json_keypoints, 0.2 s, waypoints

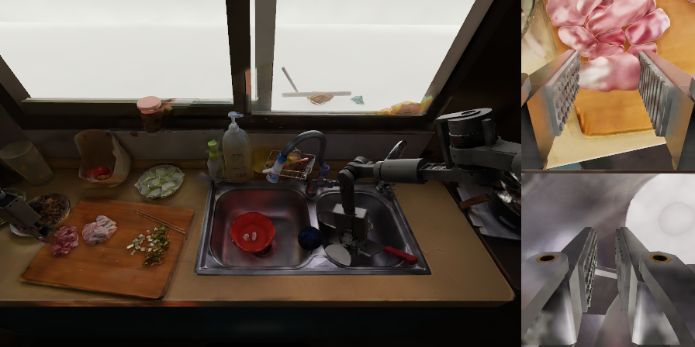R 457 -335 143, -22 -28 -93, 49 80 -36, 12. L 442 662 257, -1 0 -100, -28 -96 0, 36. Base. Camera 61 -3 959, 68 0 -73, 0 -100 1
{"right": {"points": [483.2, -300.6, 254.6, 449.2, -347.4, 148.3, 464.9, -321.7, 136.8]}, "left": {"points": [443.1, 661.6, 376.8, 434.1, 634.8, 256.9, 449.7, 688.6, 256.7]}, "base": [0.0, 0.0, 0.000]}

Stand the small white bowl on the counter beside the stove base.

{"right": {"points": [482.6, -300.6, 249.9, 448.0, -348.1, 143.9, 464.5, -321.0, 131.8]}, "left": {"points": [443.0, 661.7, 376.7, 434.8, 637.8, 256.7, 448.8, 685.6, 256.6]}}
